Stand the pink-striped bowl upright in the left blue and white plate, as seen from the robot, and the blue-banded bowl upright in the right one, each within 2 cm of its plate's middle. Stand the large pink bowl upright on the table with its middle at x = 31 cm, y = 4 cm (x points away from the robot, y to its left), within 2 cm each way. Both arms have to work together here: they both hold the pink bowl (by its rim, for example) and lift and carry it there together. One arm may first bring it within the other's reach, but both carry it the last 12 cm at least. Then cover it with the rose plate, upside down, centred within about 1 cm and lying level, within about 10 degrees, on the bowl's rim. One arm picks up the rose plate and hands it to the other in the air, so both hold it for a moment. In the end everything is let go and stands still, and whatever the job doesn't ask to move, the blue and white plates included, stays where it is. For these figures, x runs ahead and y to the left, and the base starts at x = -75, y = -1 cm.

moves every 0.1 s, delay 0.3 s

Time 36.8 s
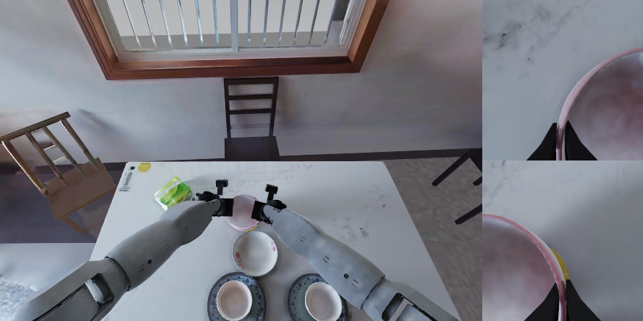C550 R519718361488589545596521484006e586642252 L485719366525589539597479484007e418630260 E500551

R501502498 L500502499
R501502498 L500502499
R501502499
R501501499
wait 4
R500500500500499500537 L500501499500500500518
R500500500500499500537 L500500499500500500518
R501487496500500501530 L499496498500500500516
R502473492500500501509 L498491497
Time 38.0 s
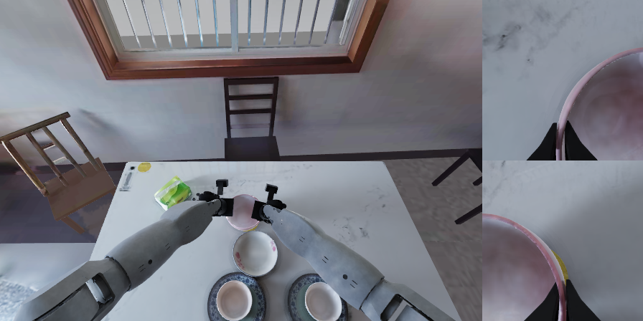C550 R519718361489589545596521484009e586642251 L486719366525589539597480484008e418630260 E500551

R503464489502498502500 L497486497
R503466485504496503500e518504478 L493485497
R505471482503496502500e517505474 L491487495
R504479479507492503500 L491482491
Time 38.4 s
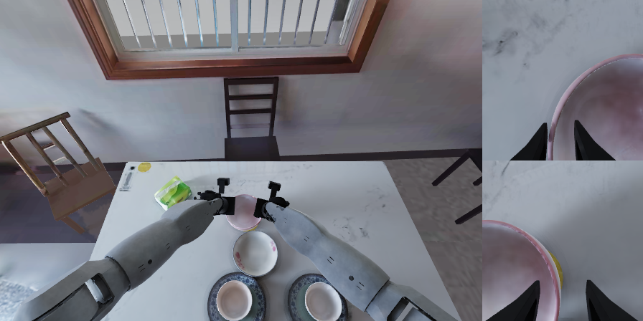C550 R522713361491589545597519482041e588642250 L487717367525588540597480484023e418630260 E500551

R499482480512488506500 L492476488
R504485482514487506500 L491479481498500498500e474491489
R508489484514487505500 L490485476497499496500e473491486
R507490485514487505500 L491496472497498494500
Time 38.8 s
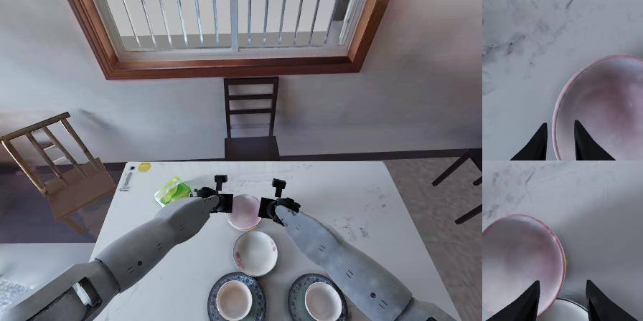C550 R523699356482583552597525493041e597643242 L485709365525588540597480484023e413628257 E500551

R506490485514488505500e532490481 L494507468496498492500
R503489485514488506500e528490482 L498514466495499491500
R501491483514487506500 L499515467494499491500
R501491484514487506500 L498515470495498491500
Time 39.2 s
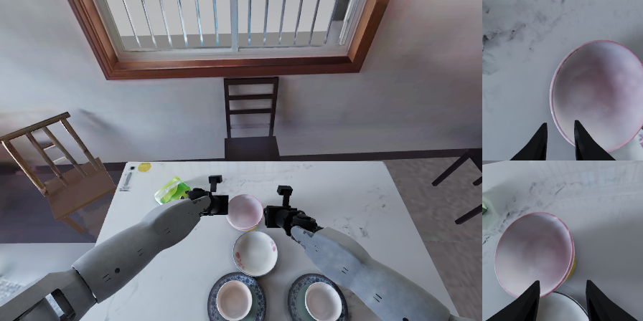C550 R525694351466569564594531516041e612639235 L483702358531587539595473487023e405626252 E500551

R505491486514487505500 L499514471496498490500
R504491486514487505500 L499514472496498490500
R503490486514487505500 L498515471495498491500
R502491485514488506500 L498514471495498491500
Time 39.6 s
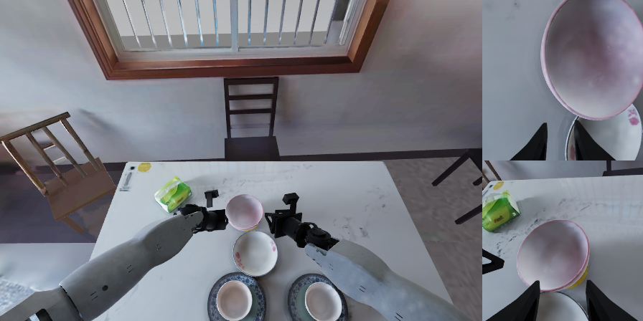C550 R525689346449551569586533538041e622635230 L484708346541585534591460490023e401627244 E500551

R502492486513488505500 L498512473496498492500
R503498490507492503500 L497509481497499495500
R502498491506494503500e503499494 L498508485497499496500
R499494491507493504500e502500495 L499506487497499495500
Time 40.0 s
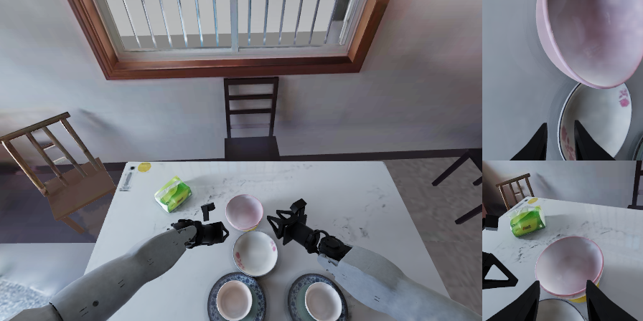C550 R525683341434531568575529559041e629631227 L485713335551580530585447495023e398627238 E500551

R499497490507493503500 L499505488498499495500
R499498492505494502500 L498505490499499496500
R500499495503496501500 L497505491
R500498494503496502500 L497504492498500498500
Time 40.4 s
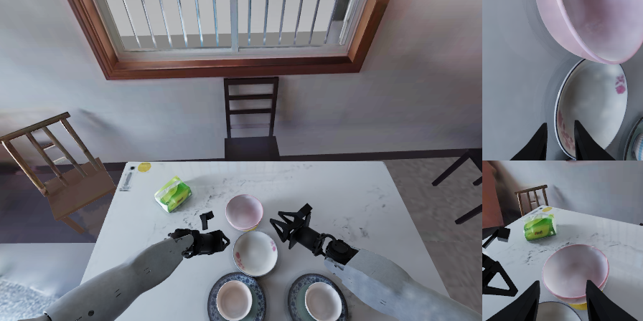C550 R526681339427521565568525569041e631630226 L486715330557577528581441498023e397627234 E500551

R498497493505495502500 L498503493
R499496492506494502500 L498504492498499498500
R499497492505494502500 L498504491498499497500
R500497494504495502500 L499504491499500497500
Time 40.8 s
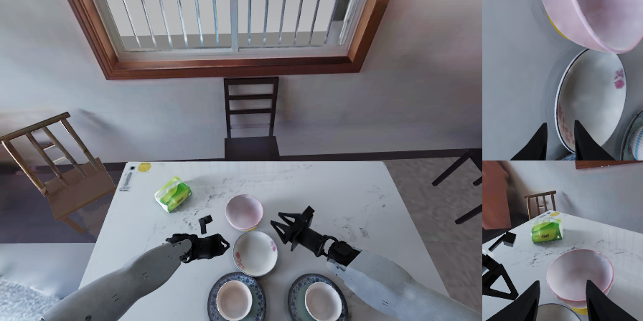C550 R527680337424516562564523573041e632630226 L486716327559576528579439499023e396627232 E500551

R500499496502497501500 L497504495
R499501497 L497502498
R498501497 L498501499
R497500497
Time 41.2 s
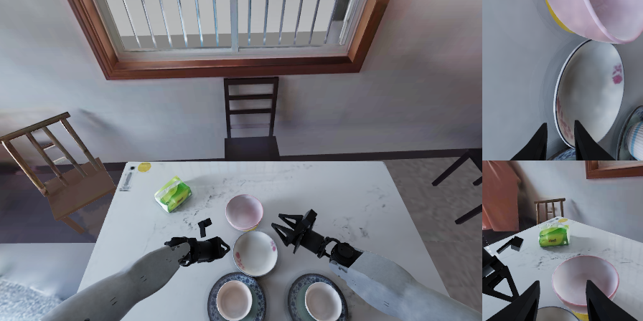C550 R527679335419510558559519579041e632629226 L486717324562574527577436500023e396627231 E500551

R498500498
L498500500
L498500500
hold
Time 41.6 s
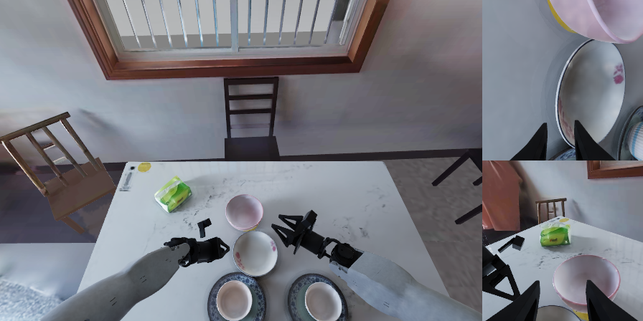C550 R527679335419510558558519579041e632629226 L486718324562574527577436500023e396627231 E500551

hold
hold
hold
L506508501
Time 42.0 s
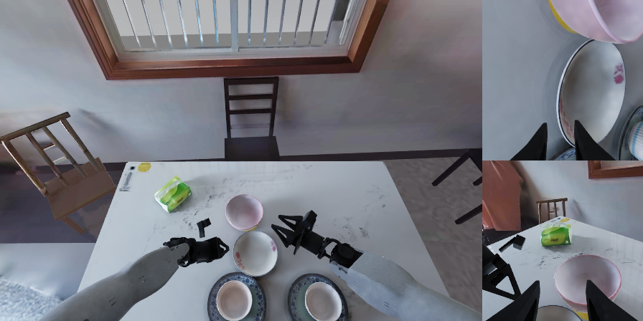C550 R527679334419510557558519579041e632629226 L485718324562574527577436500023e396627231 E500551

L511516502
L508513502
L517510500
L515508503
L514510505
L511507503
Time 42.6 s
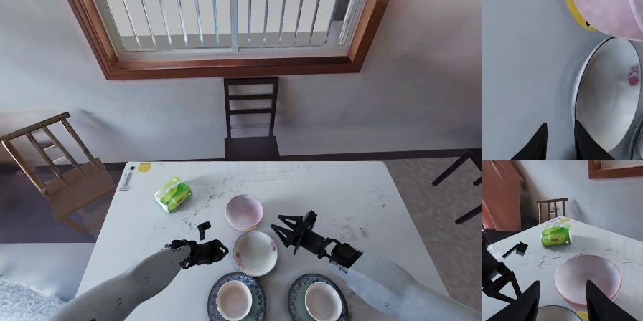C550 R527679334419509557558519579041e632629226 L486723324560575527578437501023e398629231 E500551

L510506502
L509505502
L508505502
L509505502
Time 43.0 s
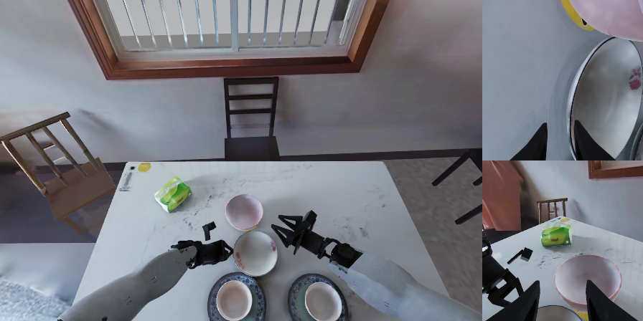C550 R527679334419509557558519579041e632629226 L489726325561575527577437501023e402631233 E500551

L509506502
L508504502
L506501502
L504500501
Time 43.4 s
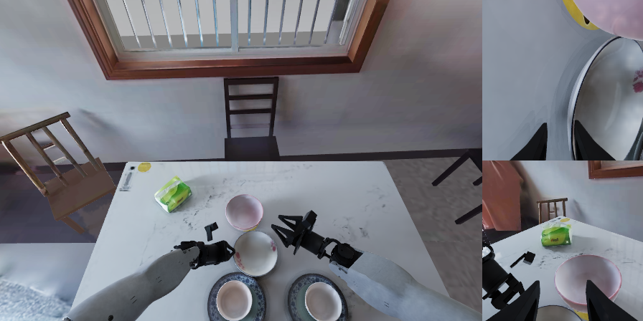C550 R527679334419509557558519579041e632629226 L491729325561575527577437501023e404633233 E500551

L503500501
L504499501
L503499500
hold
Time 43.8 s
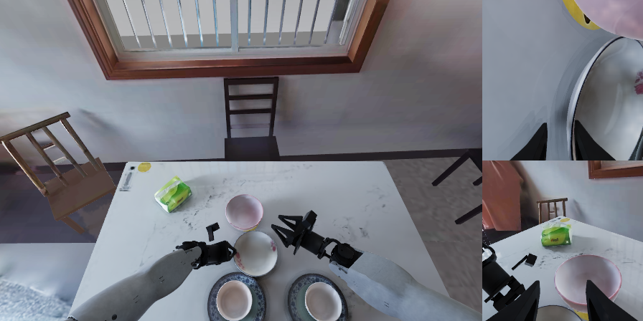C550 R527679334419509557558519579041e632629226 L492729326561575527577437501023e405633234 E500551

hold
hold
L502500500499500500477
L504499500499500500477
L504499500500500500489
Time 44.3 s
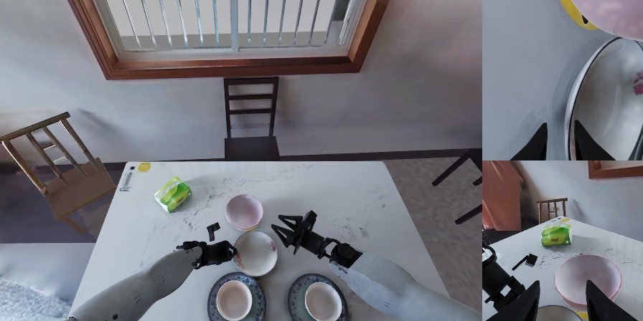C550 R527679334419510557558519579041e632629226 L492729326561574527577436501023e406633234 E500551

hold
hold
hold
L502490493
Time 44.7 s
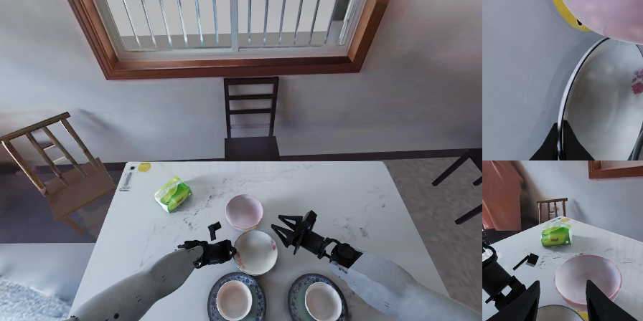C550 R527679334419509557558519579041e632629226 L494729326562574527577436501005e406633234 E500551

L505479487
L503463485505501498496
L495454490511501497496
L485455503517501498496
L481458512520501498496e475484484
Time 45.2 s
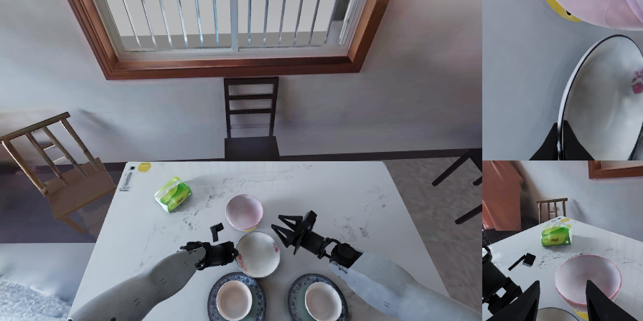C550 R527679334419509557558519579041e632629226 L496724322561575527578437500005e404632232 E500551

L484465516520502498496e482488487
L489470514520502497496
L492476514520502497496
L493478514520502497496
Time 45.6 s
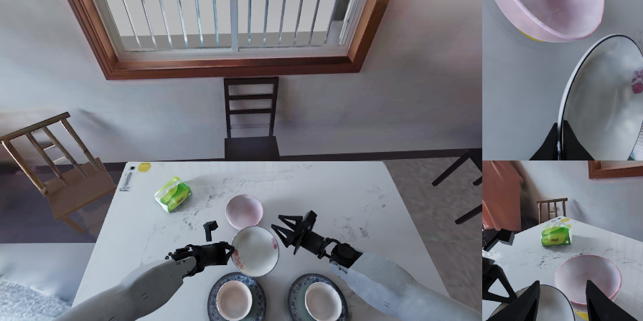C550 R527679334419510557558519579041e632629226 L491709324562566542577438483005e394627226 E500551

L493479516520503497496
L492479518520503497496
L491479520520502498496
L491479521521501498496
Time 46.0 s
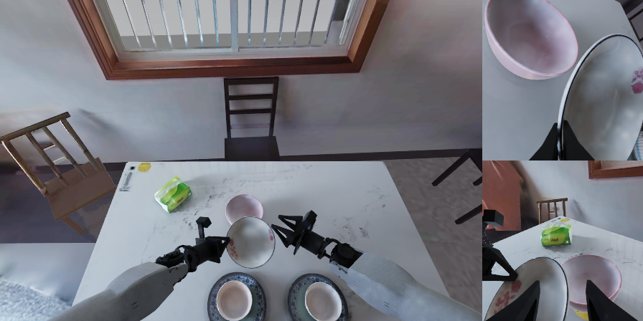C550 R527679334419509557558519579041e632629226 L488701328565553554575443467005e390624223 E500551

L492478521521502497496e505505499
L493479521521502497496
L494480521521501497496
L498481517520502497496
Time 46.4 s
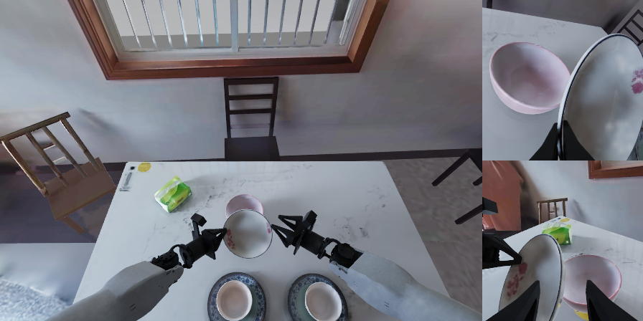C550 R527679334419509557558519579041e632629226 L485694334569533564571455447005e390624223 E500551

L497479519520503497496
L494476523521502497496
L493476523521501497496
L495478521520501497496
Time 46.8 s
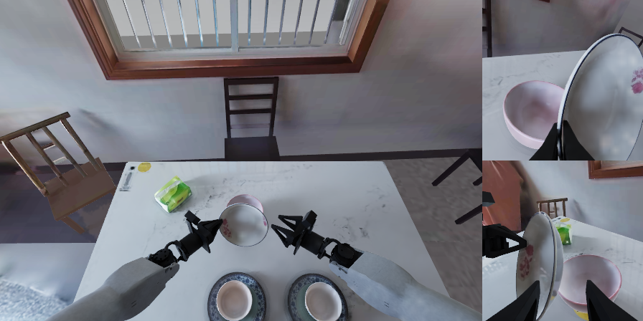C550 R527679334419509557558519579041e632629226 L483689340572515568569468435005e393626223 E500551

L499486512511501498496
L501492507504500498496
L500493504e504503499
L500493504
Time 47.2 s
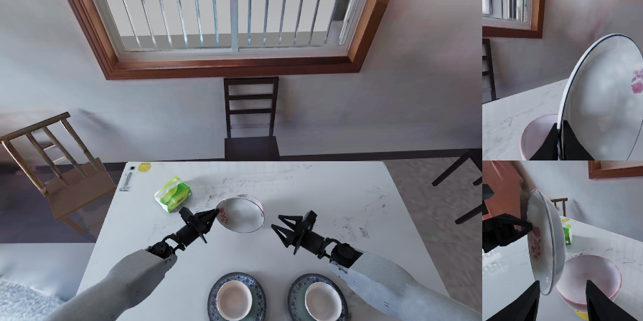C550 R527679334419509557558519579041e632629226 L480682347574494567566486426005e397629227 E500551

L500494503
L501496501
L500496502
L500496502
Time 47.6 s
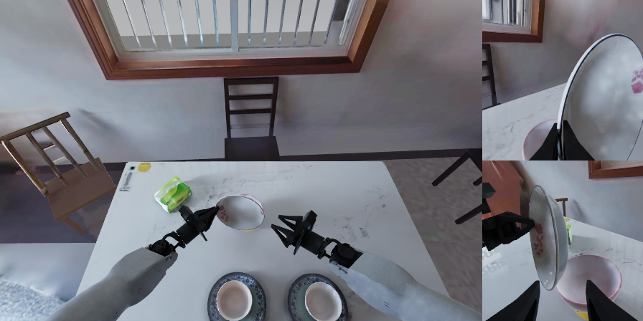C550 R527679334419510557558519579041e632629226 L480681348574493567565487426005e398630228 E500551

L500497502
L500498501
hold
hold
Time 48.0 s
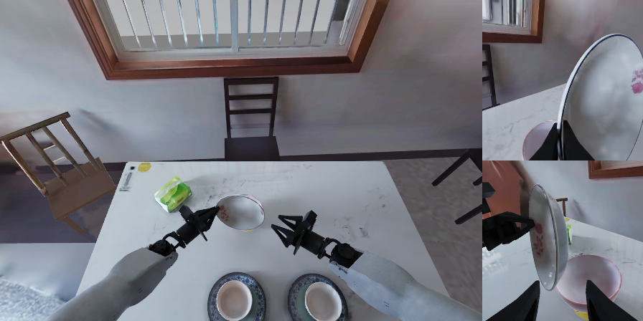C550 R527679334419510557558519579041e632629226 L480681348574492567565487426005e398630228 E500551

hold
R492501504499501500500
R483503509498501500500
R473503516498501501500
R469501520499501501500
R476500516
R482500514
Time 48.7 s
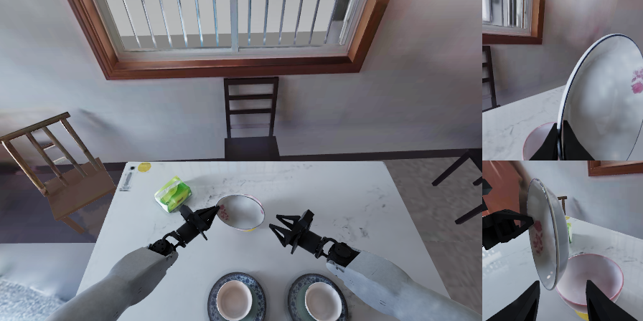C550 R525680335419511557558520579041e631630226 L480680348574491567565487425005e399630228 E500551

R485502513
R487504512
R488500510
R489499508
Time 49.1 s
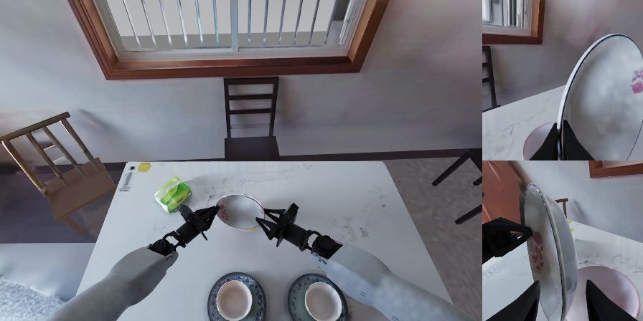C550 R515680341419510558558521579041e623635231 L480680348574491567565487425005e399630228 E500551

R492500507
R494501507
R494502506e490505501
R493501506e490505501
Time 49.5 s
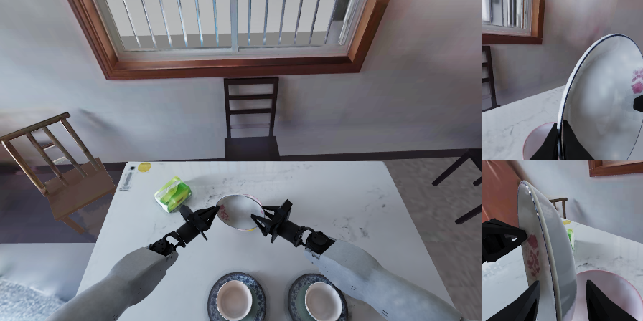C550 R511682344419510558558521578041e619636234 L480680348574491567565487425005e399630228 E500551

R492500506
R495500503
R498502501
hold
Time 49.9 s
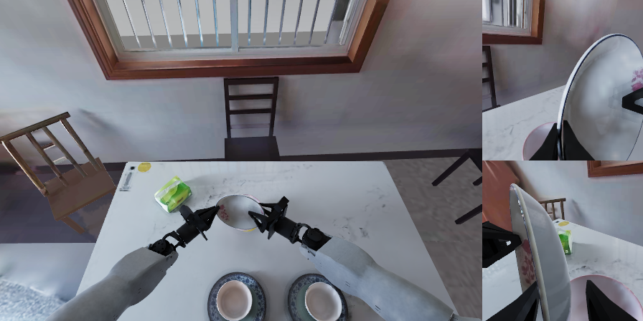C550 R508681347419510558559521578041e616638235 L480680348574491567565487425005e399630228 E500551

hold
hold
hold
hold
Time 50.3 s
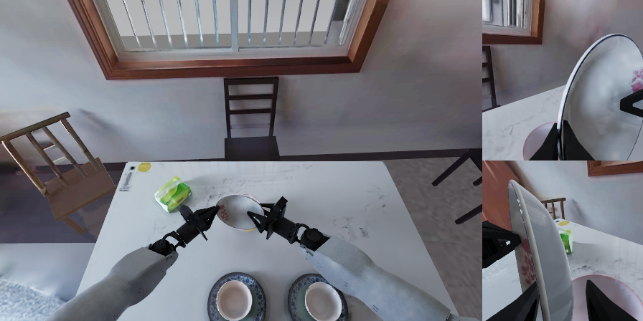C550 R508682347420511558559521578041e615638236 L480680348574491567565487425005e399630228 E500551

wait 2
R500500501499500500460
R500499501499501500460
R499499500500501500473
R499500499500500500488
R500501500500500500488
R500500499500500500488
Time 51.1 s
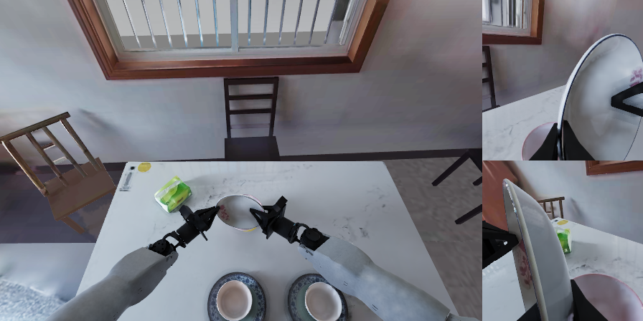C550 R508683348420511559560522577013e614638236 L480680348574491566565487425005e399630228 E500551

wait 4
L500500500500500500540
L499500500500500500540
L491503492502500503540
R500496502 L483507483503500505540
R500495504506499499490 L481510484507500509540
R500495506512498496490 L478515488510500512531
